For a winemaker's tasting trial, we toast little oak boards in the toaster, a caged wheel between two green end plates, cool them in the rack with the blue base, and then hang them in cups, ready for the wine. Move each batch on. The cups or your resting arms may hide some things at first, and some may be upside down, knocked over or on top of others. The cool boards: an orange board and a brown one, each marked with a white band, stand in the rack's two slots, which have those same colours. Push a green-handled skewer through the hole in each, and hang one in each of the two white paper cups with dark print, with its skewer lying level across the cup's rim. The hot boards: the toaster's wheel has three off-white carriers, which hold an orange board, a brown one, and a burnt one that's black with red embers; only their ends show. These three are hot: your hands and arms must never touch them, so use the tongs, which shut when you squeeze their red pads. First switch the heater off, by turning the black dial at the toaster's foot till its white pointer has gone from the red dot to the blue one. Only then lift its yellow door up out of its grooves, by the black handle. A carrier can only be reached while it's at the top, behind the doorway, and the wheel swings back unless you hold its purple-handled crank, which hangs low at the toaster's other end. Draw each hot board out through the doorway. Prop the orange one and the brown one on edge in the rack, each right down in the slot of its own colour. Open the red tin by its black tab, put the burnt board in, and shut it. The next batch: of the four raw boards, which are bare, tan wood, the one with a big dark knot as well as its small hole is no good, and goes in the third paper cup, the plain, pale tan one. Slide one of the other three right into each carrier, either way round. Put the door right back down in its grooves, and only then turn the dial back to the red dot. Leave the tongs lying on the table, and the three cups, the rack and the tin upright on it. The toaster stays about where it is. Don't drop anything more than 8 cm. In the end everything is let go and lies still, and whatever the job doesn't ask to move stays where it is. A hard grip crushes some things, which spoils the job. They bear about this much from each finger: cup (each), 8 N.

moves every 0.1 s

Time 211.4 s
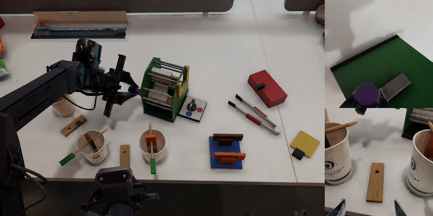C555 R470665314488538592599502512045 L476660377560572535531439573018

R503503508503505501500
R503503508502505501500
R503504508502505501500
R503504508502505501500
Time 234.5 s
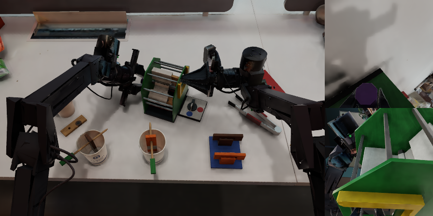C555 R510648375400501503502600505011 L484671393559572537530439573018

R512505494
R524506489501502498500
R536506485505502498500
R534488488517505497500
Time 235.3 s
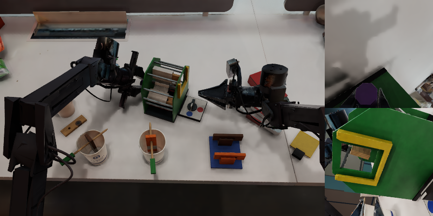C555 R523654366403511521516596523011 L483672392559572537530438573018

R522485495525508491506 L496502491
R521486495524507490505 L496502490
R521487494524507489500 L495501488
R521487494523506488500 L496500491
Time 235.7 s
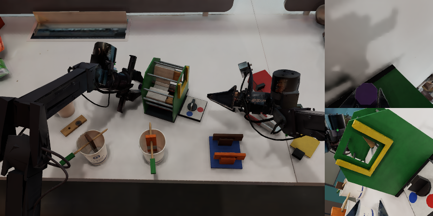C555 R528654363407518532530587539016 L482673389559572537529438573018

R521487494523505487500 L498500496
R521487494522504486500 L499499498
R521488494521504485500 L499499498
R521488494520503484505 L499500498499500500525
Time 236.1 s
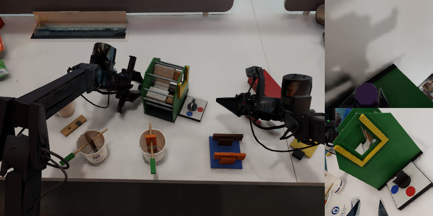C555 R535653359415529543550567555017 L482673388559572537530438573021

R520488494520503484505 L499499498499500500525
R520489494519501484505 L494500502501498501517
R520489494518500483500 L490498506502497502500
R520489494518500482500 L490497507502497502500
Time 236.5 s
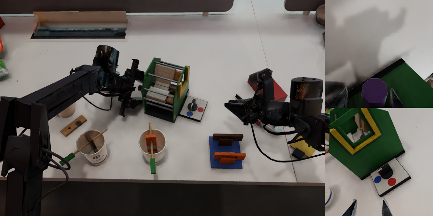C555 R541653356423539551564543563023 L484674385561572534530440574041

R519489494517499482500 L491496507502497502500
R519489494516498481500 L487491503502498502500
R519489494515497481500 L484487498502498502500
R519490494514497481505 L478480492502499502500
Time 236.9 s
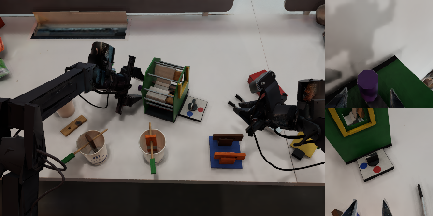C555 R546652353432549555570520569023 L482670386560572536529439574041

R519490494513496481505 L475478487502501502500
R513490497509497488500 L483486490
R513491497509496488500 L482488490505505505500
R515492497510495485500 L478489486508509509500
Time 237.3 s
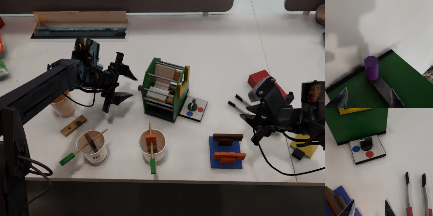C555 R551654349442559556568498573027 L473663382559572537534436569041

R517492496511494482500 L476486484511513511500
R517494496511493481500 L475485486513514511500
R517495496510492481500 L475489486513514512500
R517496496509492481500 L477490485513514512500
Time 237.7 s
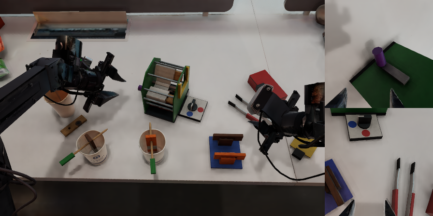C555 R555655346452568556560479577027 L465657377557572539550432554041

R517497496508491481505 L478489486513514512500
R516496496508490481505 L477489486513514512500
R515496496507490482505 L477491486513514512500
R515495497507490482500 L477492486513514511500
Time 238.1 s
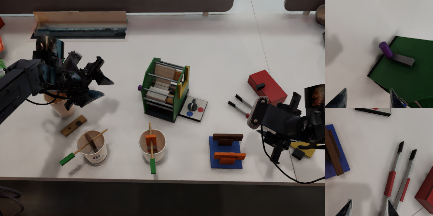C555 R562659342465578553540461583033 L456651371554573543568432529041

R515495497506489482500 L478494486513515511500
R515495497506488482500 L478496486513515511500
R515496497505488482500 L478499486513515512500
R514496497504488482500 L478501486513514512500
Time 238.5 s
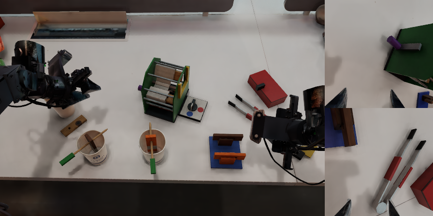C555 R567661339478584549517453587034 L448648366553572545579439505041

R514497497503488483500 L478504486513514511500
R514496498502487483500 L478505488513515511500
R515496498502487484505 L478507489514515511500
R514497497501487484505 L479509488514515512500
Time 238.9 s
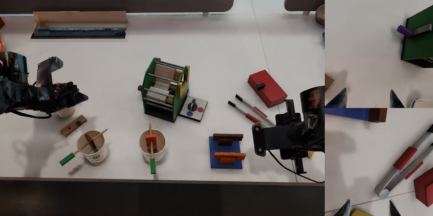C555 R571663336490589545492455589037 L440650361552571548585450482041

R514498497500486484500 L479512488514515512500
R514498497500486484500 L478513488514515511500
R514499498499486485500 L478515489514515511500
R514500497498486485500 L478516489515515511500
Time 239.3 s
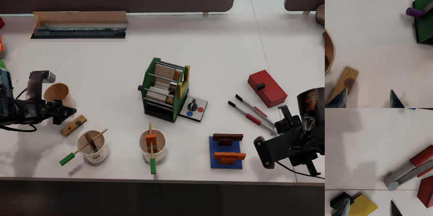C555 R576665333502592539467464587039 L431655356551569551585466460041

R514500497497486485500 L479516488515515511500
R514499497497486485500 L479515488515515511500
R513499498497487487505 L481514489513515511500
R511498499498489489505 L484512491512513509500
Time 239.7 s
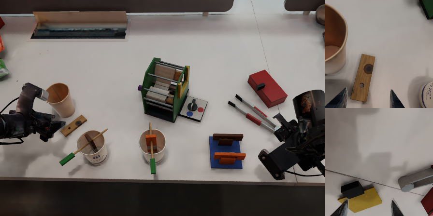C555 R579667331512593534448477582041 L424660352551567553581483444041

R509498500498491491500 L488511493510511507500
R506497501500494495500 L494509496505507504500
R506498500499494496500 L495508496504505503500
R507498500499494495500 L494508495504505502500
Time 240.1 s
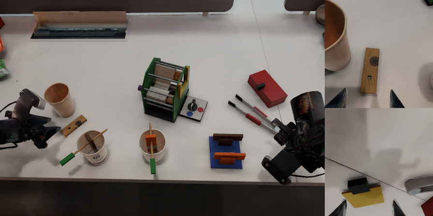C555 R582668329518593531437487577043 L420663350552566555575495434041

R507498500499494495500 L493508495504505502500
R507498500499494495500 L495507496503505502500
R505498501499496497500 L498506497502504501500
R506498500499495496500 L499505498
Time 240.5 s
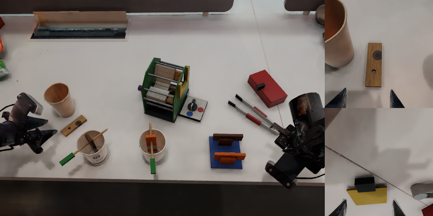C555 R583668328523593529431494572043 L418664349552565555572501431041

R507499500498494494500 L501505498
R508498500498494494500 L501505498
R506498501500497497500 L501504498
R504497502 L501504498
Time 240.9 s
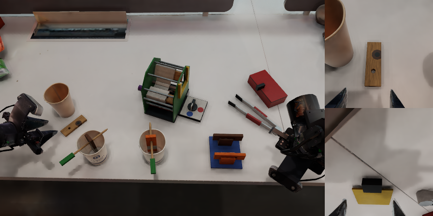C555 R585669327527592527427502568043 L418664349553565555572500430041

R502496503 L501503499
R502495505
R502495505
R502495505
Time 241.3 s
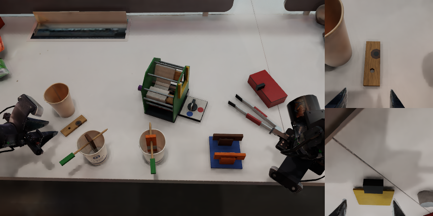C555 R585669327527592527427502568043 L418665348554565555572500430041

R501495504
R500496503
R499498502
hold
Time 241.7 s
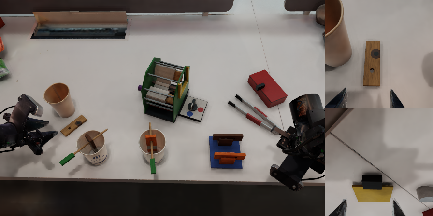C555 R586668328527592528427500568043 L418665348554565554572499430041

hold
hold
R502506503 L503505503
R504513505 L506510506
R505519506 L508515509
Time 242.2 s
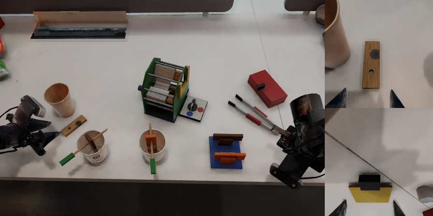C555 R586671329526592529427499568043 L420667349554564554571499430041

R505521504499499500500 L508516511
R504517504 L505515511500498501500
R502511502 L502510508
R501509501 L500509505
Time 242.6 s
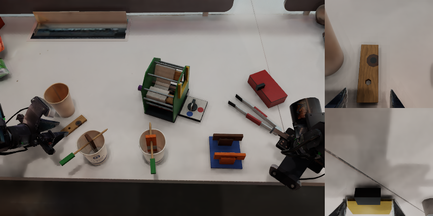C555 R588675331526592530427499568043 L423672352555564554571499430041

R502509501 L500509504
R502510500 L499510504
R502509500 L499509504
R501507499 L498506503
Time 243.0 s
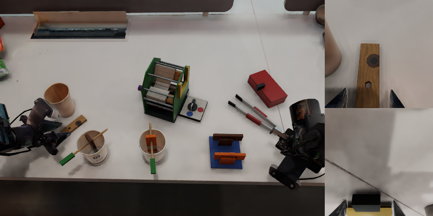C555 R588677332526592530426499568043 L423675353555564555571499430041

R501504498 L499506502
R500503498 L499507502
R500503497 L499508502
R500503497 L498505502
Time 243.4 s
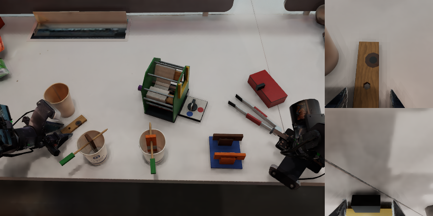C555 R588678332526592530426499568043 L424677353555564555571499430041

R500504497 L497503501
R500503498499500500460 L497502501
R500502499499500500460 L497502501
R500501500499500500471 L497501501
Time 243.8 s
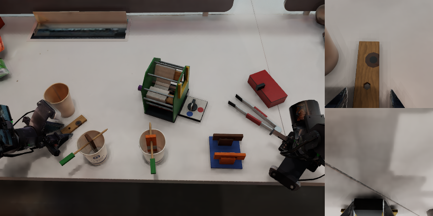C555 R588678331526592529426499568025 L424677354555564555571499430041

R500501500499500501475 L498501501
R500501499499500501475
R499500499500500501475
L499500500501499500460
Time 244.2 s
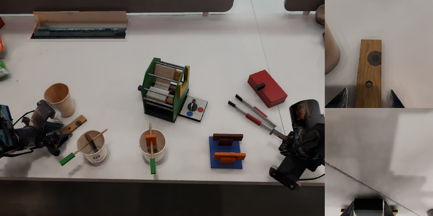C555 R589678331526592529426500568025 L423678354553564555572500431034

L499500500501499500460
L500499500500500500473
L500499500500500500475
L500499500500500500475
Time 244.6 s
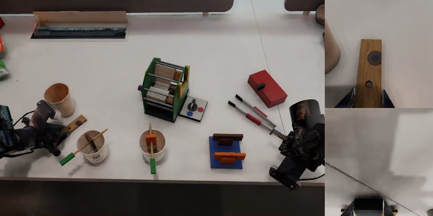C555 R589678331526592529426499568025 L423678354553564555572500431026

L500500500500500500475
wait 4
R500492500 L500491500
R500484500 L500483500
R492473505499503505490 L500471498501505505490
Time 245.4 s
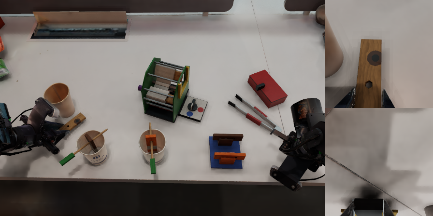C555 R587675331523593527426499568025 L423674354553565555572500431026

R485465512498506509490 L500464495501510509490
R478469514497509514490 L501466492501514512490
R475477512495511516490 L502472489500516513490
R473481511494512517490 L502476488499516514490
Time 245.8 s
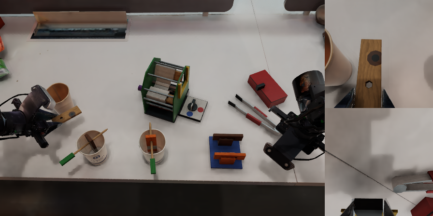C555 R581665336511597523434490574025 L423662353551570550561511422026

R472480513495512517490 L502475488500516515490
R472480513495512518490 L501474489501517515490
R472480514495512518490 L501475489501517514490
R472479514495512518490 L501475489500517514490
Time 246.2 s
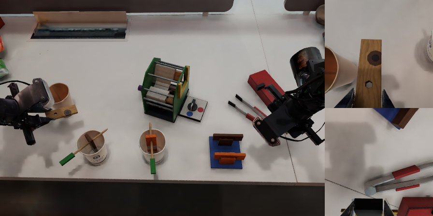C555 R569656342489598517451480585025 L423650350546579541539523411026

R471479514495512518490 L501474488500517515490
R471479514495512518490 L501475490500517515490
R471479514495512518490 L500477491500517514490
R471479514495512518490 L500480494500517514490
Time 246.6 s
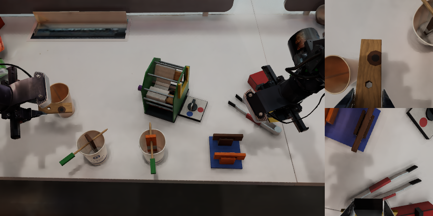C555 R559649348469594515469475592025 L423639348538586534514531406026

R470478515495511518490 L499485495500516514490
R470478515495511519490 L499488498499516515490
R470477515495512519490 L498489501499516515490
R470477515495512519490 L498493504500517515490
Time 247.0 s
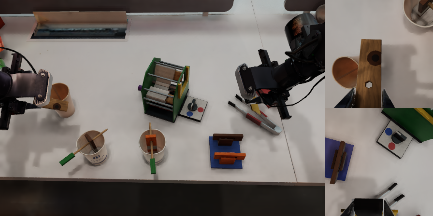C555 R549641354450585515488476596025 L422633348528591530489534407026

R469477516496512519490 L498495505500517515490
R469477517496511519490 L497497507500516515490
R469475519496511519490 L497498509499516515490
R470474519496512520490 L496501512499516515490
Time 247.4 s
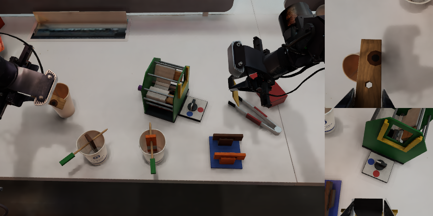C555 R538634359435573519507481598025 L421631352516595527464531412026

R470474518496512520490 L496503514500516515490
R469473520497512520490 L496505516500517515490
R469474519497511520490 L496506517500517515490
R470472519497511520490 L495507518500516515490
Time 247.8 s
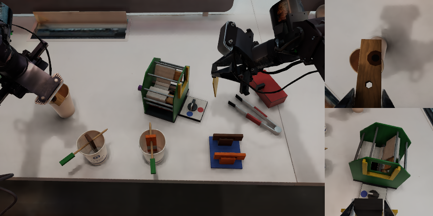C555 R528628366423558525525492596026 L420632359504596527442524422026

R471469518498511520490 L495506518500516515490
R481474513500507513490 L496504513500511510490
R481481512501505510490 L496504512500510510490
R481487512501505509490 L496504513500510510490
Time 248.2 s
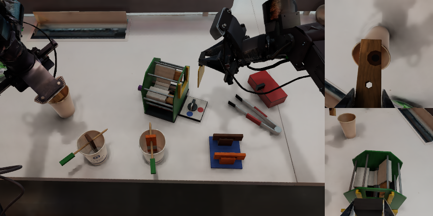C555 R521623370417547531535500594026 L419634364496596528428516432026

R480489512501505509490 L497505513501510510490
R485492510502503506490 L498505513501510509490
R490495509503502503490 L497504513501510510490
R493499507503501501490 L496505512500509509490
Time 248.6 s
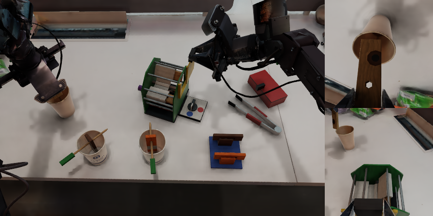C555 R516622372415542533537503593026 L419635368490595530420510441026

R494500506 L497503510500507508490
R496498506503501500490 L497503509500506507490
R498496506503501500490 L497503509500506506490
R499495505503501500490 L497503509500507506490
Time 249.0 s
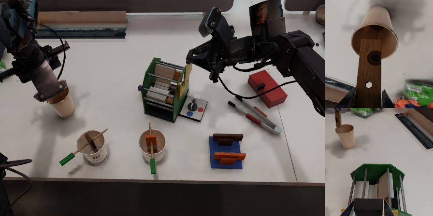C555 R514623372416543533537503593026 L419636371485594532415504448026

R499494505503501500490 L497503509500506506490
R499494505503501500490 L498502506500504505490
R499495504503501500490 L499501503500502503490
R499496503 L499501501
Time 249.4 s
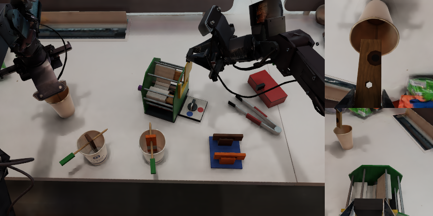C555 R514623373416542534538502593026 L418636373483593534412501453026

R499497502 L498502500
R500498501 L499501500
L499501500
hold
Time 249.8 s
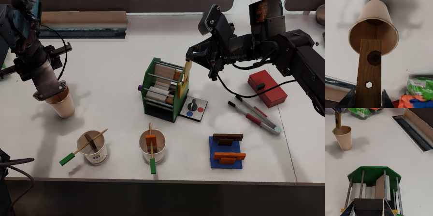C555 R514622374416542534538501592026 L418636373482593533412500453026

hold
hold
R497500501 L499506500
R494501502 L499512499
R492502503 L499519499
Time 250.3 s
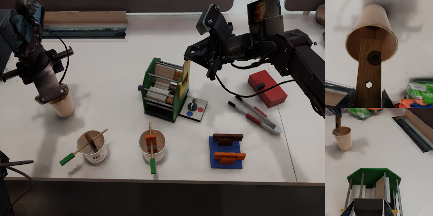C555 R513622374416542534538500592026 L418641373482593532412499453026

R492504503 L499520501500500500490
R495505503 L499522502
R498507502 L499523502
R500507501 L499521502
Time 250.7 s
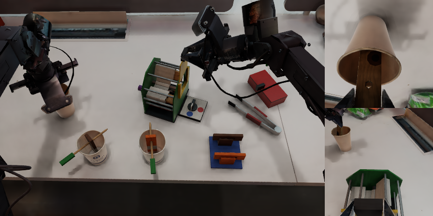C555 R511624375416542534538501592026 L418651373482593531412498453026

R500507501 L499516503
R500505500 L499512502
R499503500 L499509502
L500507501
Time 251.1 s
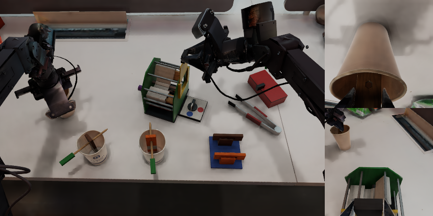C555 R511625375416542535538501592026 L418656373482593531411498453026

L500506501
L499506501
L499505501
L500506500
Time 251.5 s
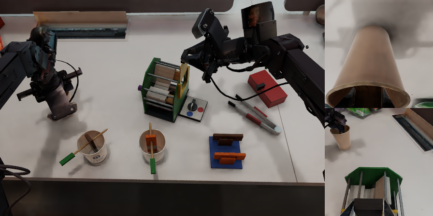C555 R511625375416542535538501592026 L418659373482593532411499454026

L500507500
L500503500
hold
L500500500501500499514
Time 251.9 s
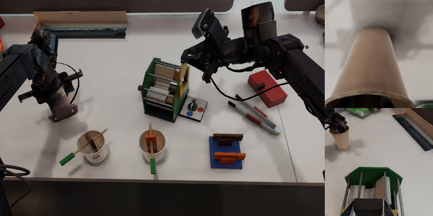C555 R511625375416542535538501592026 L418660373482593532411499454026

L499500500501500499509
L500499500500500499506
L500498500
hold
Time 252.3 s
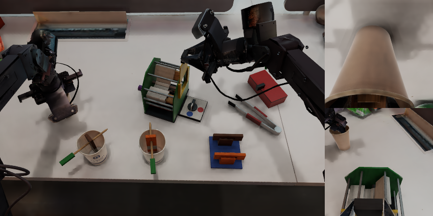C555 R511625375416542535538501592026 L418660373482593532412499453034

hold
hold
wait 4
R500505500 L500493500
R500511500 L500486500
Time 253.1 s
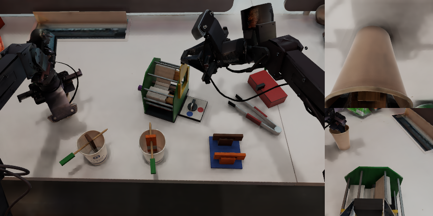C555 R511627375416542534538501592026 L418659373482593532412499453034

R500515500 L500474499
R500516500 L501466498
R501510500 L501477497
R501509500500500499490 L501478495499500500511
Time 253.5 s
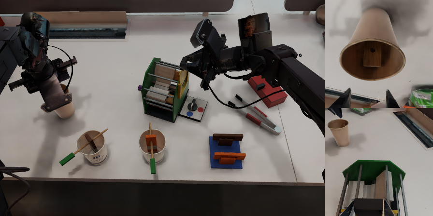C555 R511632375416542534538500592026 L418647373482593534411500453036

R501511500 L502476494498500500511
R501512500 L502477496499499500506
R501511500 L502484495498499500516
R501509500500501499490 L502489495497500500516
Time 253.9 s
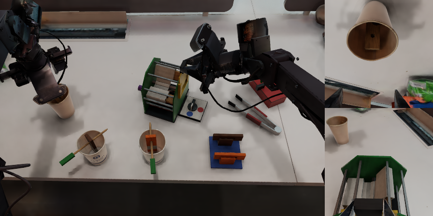C555 R511635375416542535538500592026 L418637372482592534411500454055

R501509501 L503489496498500500508
R501507501 L503491497
R501505500 L502494497
R501505500 L501499498
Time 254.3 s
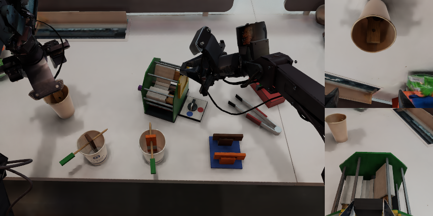C555 R511637375416542535538499592026 L419632371483592534411500454059

R501504500 L501500499
R501502500 L501499500
R501503500 L501498499
R501503500 L502497499
